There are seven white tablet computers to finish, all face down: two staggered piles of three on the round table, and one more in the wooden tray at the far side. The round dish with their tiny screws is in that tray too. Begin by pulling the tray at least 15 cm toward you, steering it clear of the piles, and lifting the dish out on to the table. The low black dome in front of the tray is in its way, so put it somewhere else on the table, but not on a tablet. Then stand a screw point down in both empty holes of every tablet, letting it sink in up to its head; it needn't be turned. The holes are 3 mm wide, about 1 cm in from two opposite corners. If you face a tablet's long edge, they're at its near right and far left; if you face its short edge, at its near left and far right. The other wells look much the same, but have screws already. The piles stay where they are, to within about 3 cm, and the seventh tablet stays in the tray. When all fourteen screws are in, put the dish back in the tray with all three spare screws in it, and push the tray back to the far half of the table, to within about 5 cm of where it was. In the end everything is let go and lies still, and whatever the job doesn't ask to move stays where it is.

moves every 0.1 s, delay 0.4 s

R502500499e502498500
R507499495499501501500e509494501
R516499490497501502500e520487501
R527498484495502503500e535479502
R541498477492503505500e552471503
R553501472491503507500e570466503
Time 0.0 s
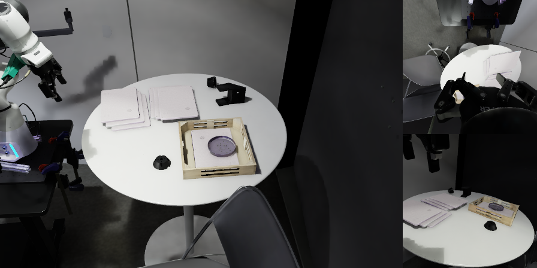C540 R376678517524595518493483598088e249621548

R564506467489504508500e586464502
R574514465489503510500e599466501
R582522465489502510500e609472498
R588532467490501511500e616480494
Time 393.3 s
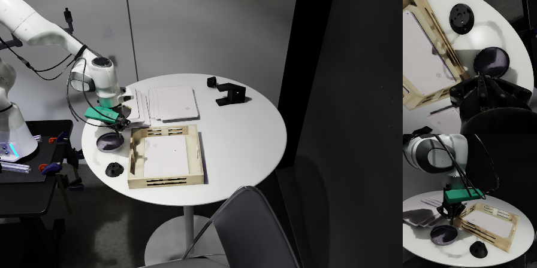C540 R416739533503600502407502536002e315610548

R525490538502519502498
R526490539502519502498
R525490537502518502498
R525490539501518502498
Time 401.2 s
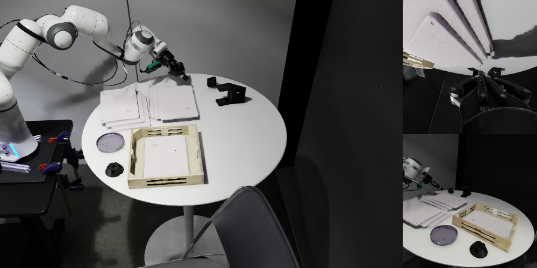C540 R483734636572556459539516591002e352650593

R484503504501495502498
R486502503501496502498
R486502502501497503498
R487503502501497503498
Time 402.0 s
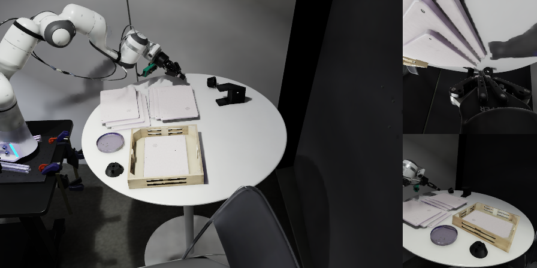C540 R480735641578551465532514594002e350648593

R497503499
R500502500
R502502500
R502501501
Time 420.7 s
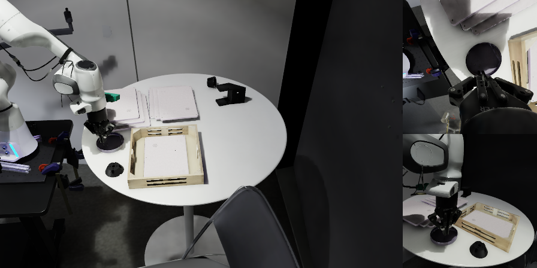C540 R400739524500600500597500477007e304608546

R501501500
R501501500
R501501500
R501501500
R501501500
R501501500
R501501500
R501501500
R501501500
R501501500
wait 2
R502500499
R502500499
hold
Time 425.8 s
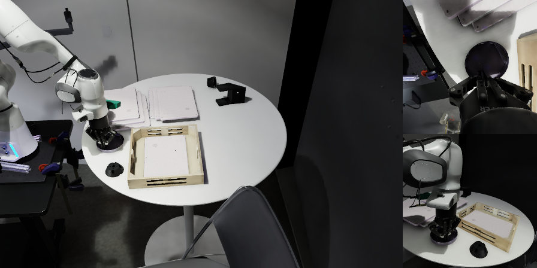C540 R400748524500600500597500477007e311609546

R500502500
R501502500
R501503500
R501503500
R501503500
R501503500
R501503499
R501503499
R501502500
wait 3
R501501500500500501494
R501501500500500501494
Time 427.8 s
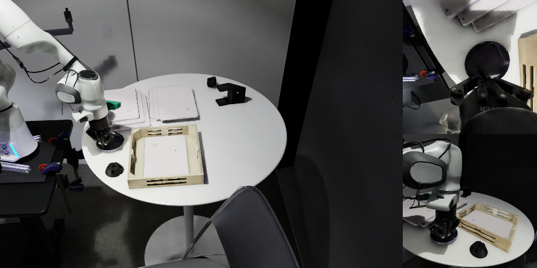C540 R401749524500600500597500478002e312610546

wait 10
R498500500
R498499500
R499493500499500501498
R499487500498500501498
R503478494493502502498
R507469489489503503498
R516466480485506504498
R522466473483507505498
R521472473484507504498
R524478468483507504498
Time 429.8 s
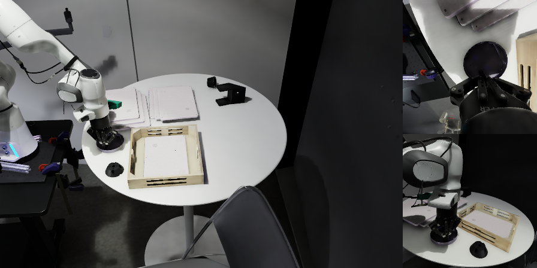C540 R402748523499600497598500478002e312610546

R527483465482507505498
R526485466483507505498
R530484464482507506498
R532483463482507506498
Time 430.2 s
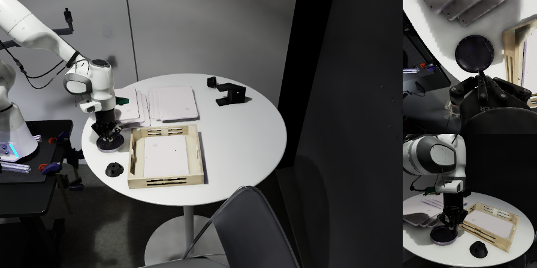C540 R408740518495599484597500474002e314610547

R531483465482507505498
R532482464482507505498
R533481461481508506498
R531480463482507505498
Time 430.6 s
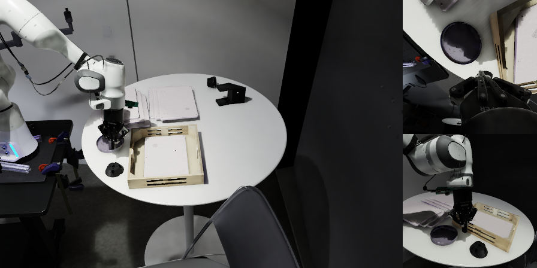C540 R415737509490595470595501470002e322613547

R533479461481507506498
R534478459480507506498
R532478461481507505498
R534478460480507505498
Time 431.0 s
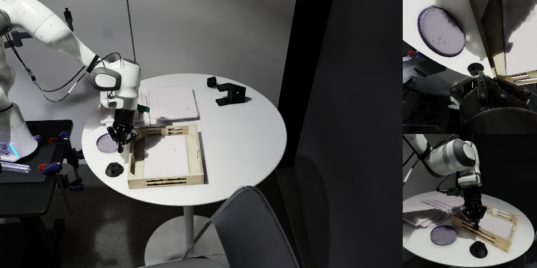C540 R424734501483589458594502466002e332617548

R535476458480508506498
R533476461481507505498
R535479460480507506498
R535481460479507506498
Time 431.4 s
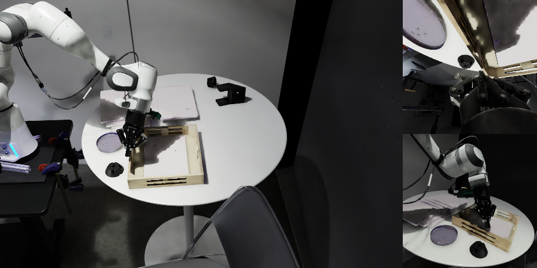C540 R433731492475581446592503462002e343624550

R528483467482506505498
R523493473484505504498
R517499479486505503498
R512499482488504502498
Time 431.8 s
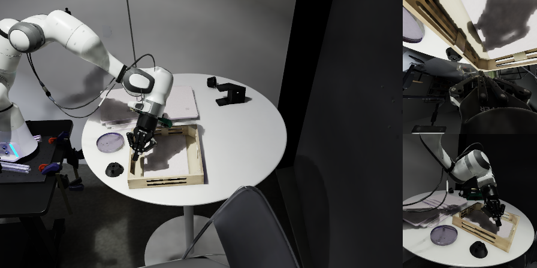C540 R441729484467570437590503457002e355635551

R508498485489504501498
R505495487491503500498
R503492489492503499498
R502489490493503499498
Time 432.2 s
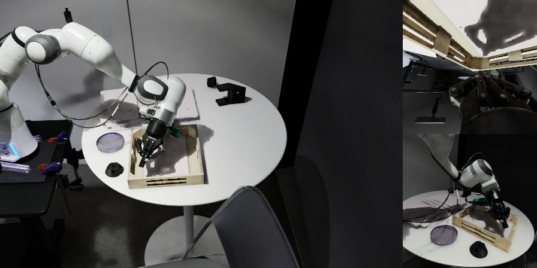C540 R447732479461561431589504454002e364647551

R501487490493503498498
R501487490493503498498
R500488490494502498498
R500487490494502498498
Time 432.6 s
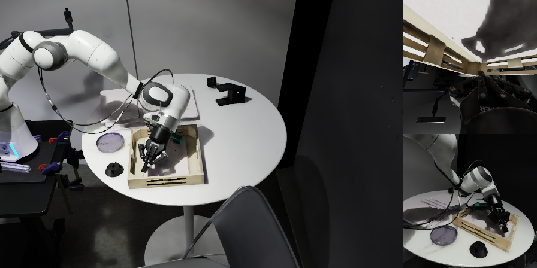C540 R448738478460558429588504453002e367653551

R500486490494502498498
R501484490494502498498
R501482489494502498498
R501481489494502498498
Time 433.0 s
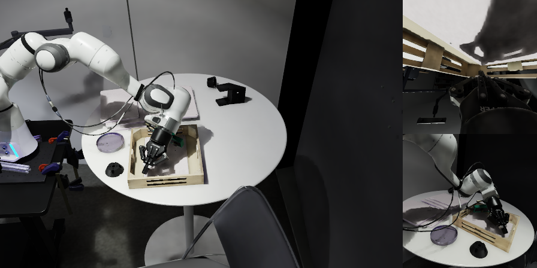C540 R448740478459557429588504452002e368655551

R501481489495502498498
R500481490495502498498
R500484492496502498498
R499489495497501498498
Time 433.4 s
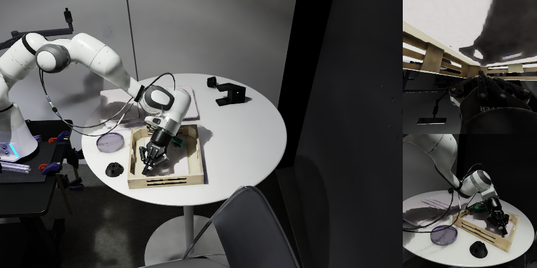C540 R448741478459557429588504452002e369656551

R498494498
R498497500
R497499501
R497499501
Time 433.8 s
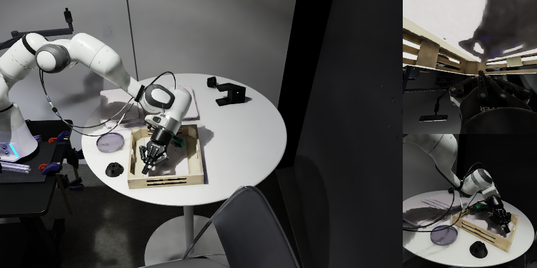C540 R449737475459554427587501451002e369656551

R497500501
R497500501
R497501501
R498502501
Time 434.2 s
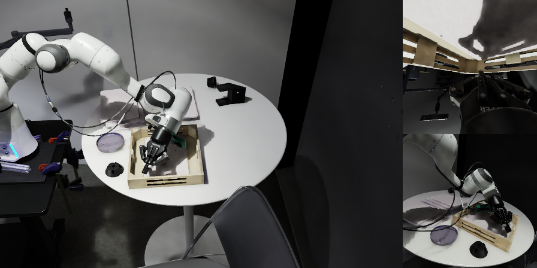C540 R449736475459553426587499451002e368656551

R499502501
R501502501
R502501500
R502501500
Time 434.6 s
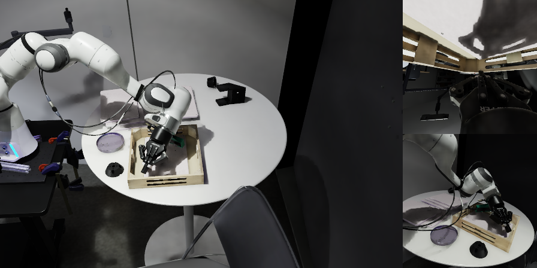C540 R448735475459553426587499451002e368655551

R502501499
R502501499
R502501499
R502501499
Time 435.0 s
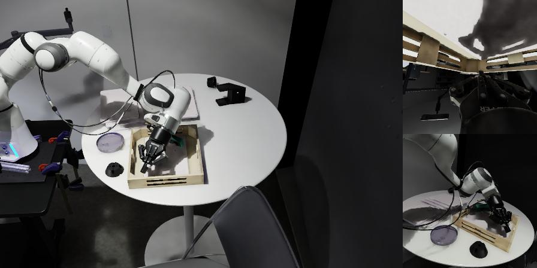C540 R448736475459554427587500451002e368654551

R501501499
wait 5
R500505500
R500510500
R500514500
R500516499
R501514498
R502513498
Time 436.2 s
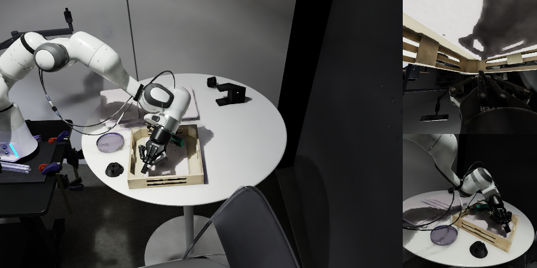C540 R448736475459554427587499451002e368654551

R502513498
R503514498
R503512498
R503509498
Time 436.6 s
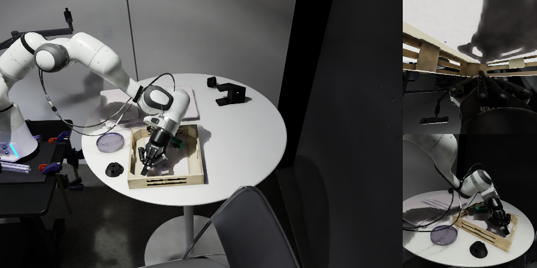C540 R448739476459555427587500451002e368655551

R503506498
R503504498
R503503498
R504502498
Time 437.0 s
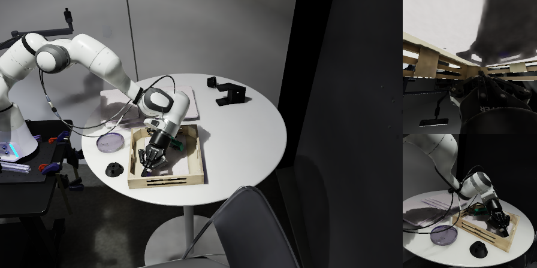C540 R447742476459555427587500451002e369656551

R504501498
R503500498
hold
R500499500
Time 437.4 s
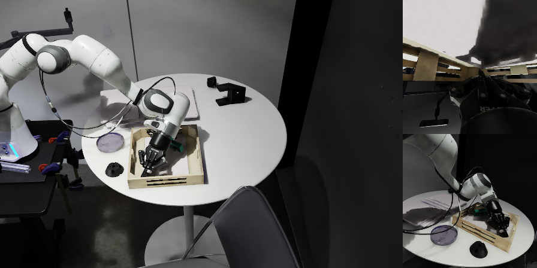C540 R447743476459554427587500451002e369657551

hold
R499499501
R498500501
R498500501
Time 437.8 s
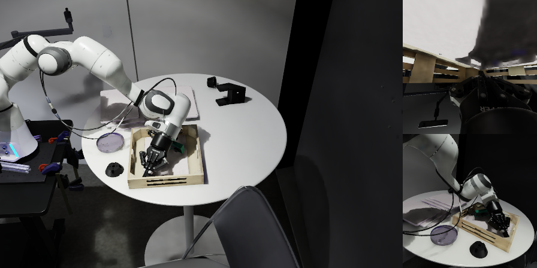C540 R449744475459554426587499451002e369658551

R498501501
R498501502
R498501502
R499501502
R499501502
R499501502
R499501502
R499501502
R499502502
R499502502
R500502502
R500503502
R500503502
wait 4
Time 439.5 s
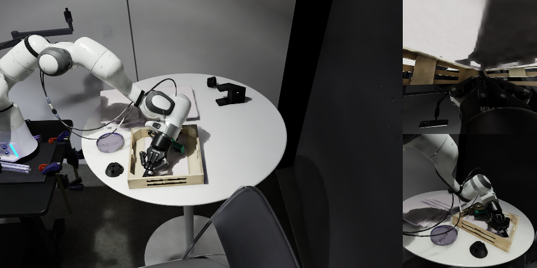C540 R448745476459554426587500451002e370659551

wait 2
R501500500500500500514
R501500500500500500505
hold
R500500499500500500495
hold
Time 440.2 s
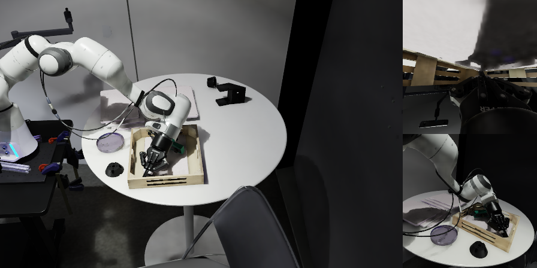C540 R448745476459554426587500451003e370659551

hold
hold
hold
hold
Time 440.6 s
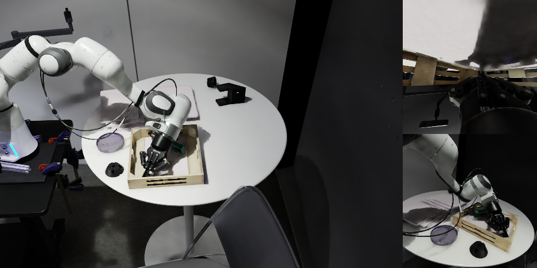C540 R449745476459554427587499451007e370659551

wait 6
R502491503e499498500
R506474509e497493503
R507465512e496490504
R506469512e496490504
R502479510
R499489507
R497495505
R497496505
R497496505
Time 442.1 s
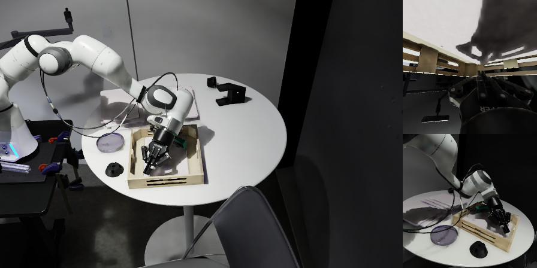C540 R451738477459554426587498450007e370658551

R497496505
R497497504
R497497503
R497499502
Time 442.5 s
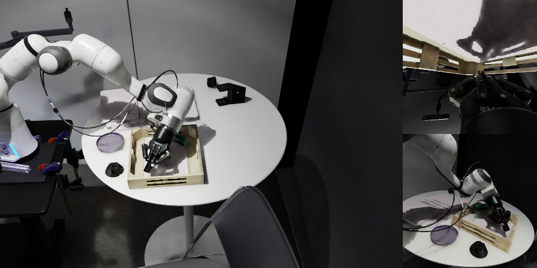C540 R451737478459554426587499451007e369658552

R497500501
R498501500
hold
hold
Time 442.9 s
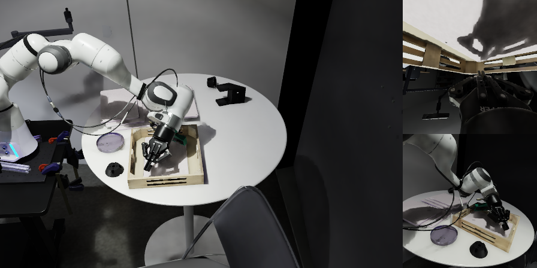C540 R451736479459554426587499451007e369657552

hold
hold
R502500499
R502500499
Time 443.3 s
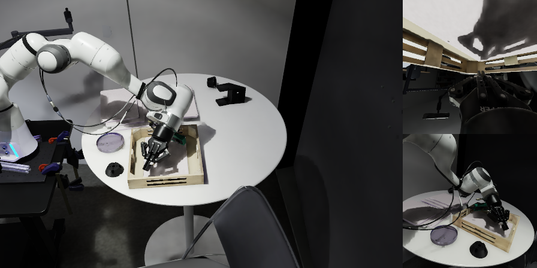C540 R450736479458554427587500451007e369656552

R502500499
R502500499
R502500499
R502500499
R502500499
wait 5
R500496500501499499500
R499492500503497498500
R493487505507492497500
R486483510511488496500
R473485519514484496500
R462488529516481496500
R454493536518479497500
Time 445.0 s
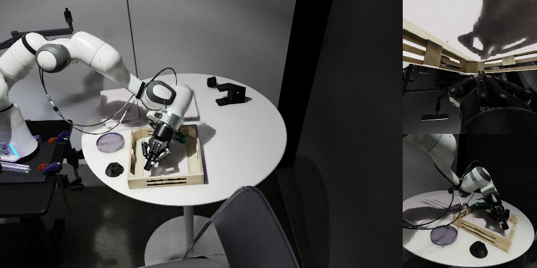C540 R451735479461556427588499452007e367654552

R448497541519478497500
R446499541519478498500
R446500540519478499500
R447500538519478500500
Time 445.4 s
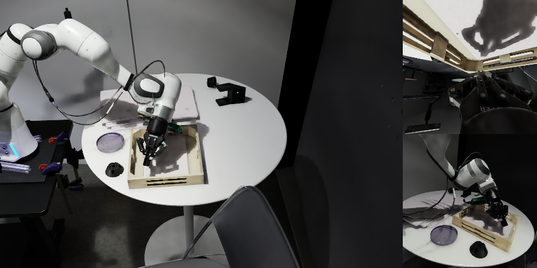C540 R450732482475566429593498465007e358639551

R449500537519478500500
R451500536520478500500
R452501536520478501500
R454500536520479502500
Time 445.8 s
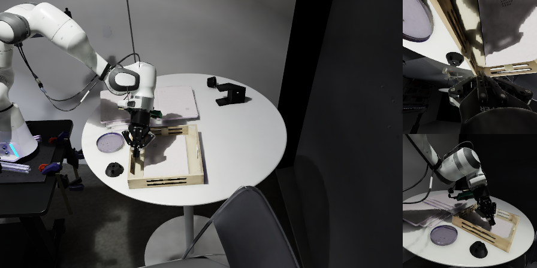C540 R439731493491579439599499484007e341623550

R455500535520479503500
R456500535519479504500
R458500535519479504500
R459500535518479505500
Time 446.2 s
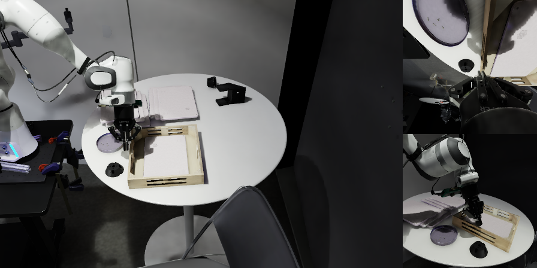C540 R427732503503589454600500505007e324614548

R461500532517480505500
R470500523513485504500
R474504519512486504500
R477507517511487505500
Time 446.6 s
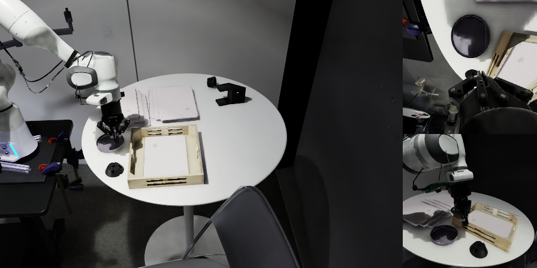C540 R416732514506596473597501525007e311610547

R479509516511488506500
R484507512508491505500
R488508509507493505500
R491509507506494505500
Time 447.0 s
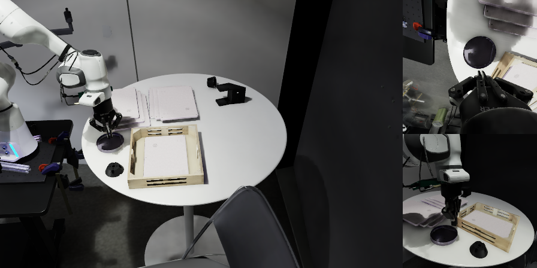C540 R408732521506599487591500540007e303608546

R492510506505494505500
R493512504505494505500
R494513503504496505500
R496515502503497504500
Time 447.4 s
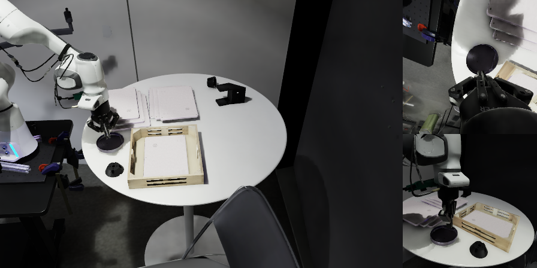C540 R405734524504600494588499548007e302608546

R497513501502498504500
R498511501502499503500
R499509500502499503500
R500508500
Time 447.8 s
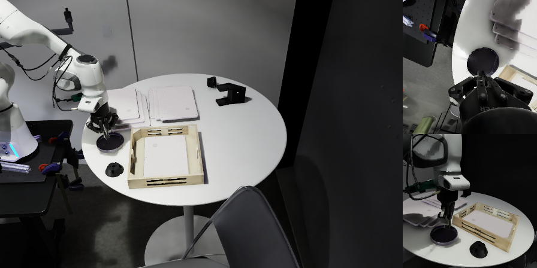C540 R404736525503600498585498552007e303608545

R500507499
R500506499
R501506500
R501505500
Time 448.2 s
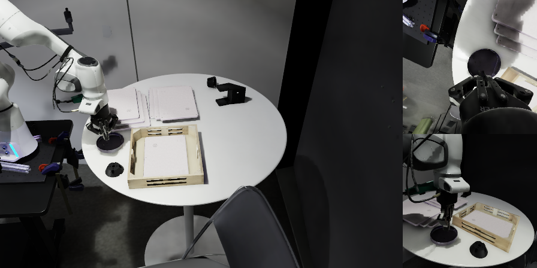C540 R403737526502600499585499553007e304608546

R501505500
R502503499
R502501499
R502499499
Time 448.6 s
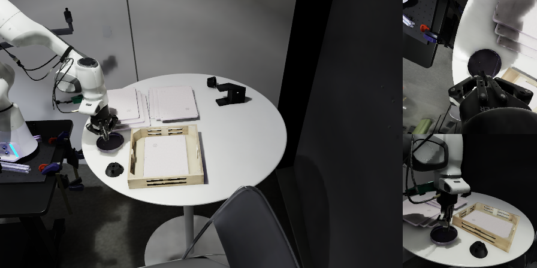C540 R403738526501600499585499553007e304608546

hold
R499498500
R498499500
R498499500
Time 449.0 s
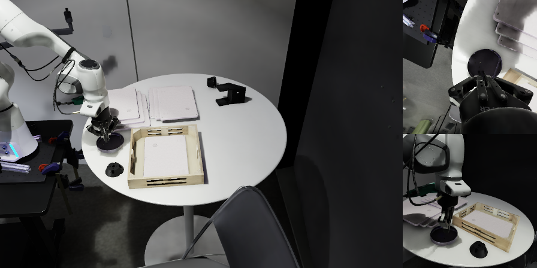C540 R403739525500600500585500553007e306609546

hold
hold
hold
R499507501
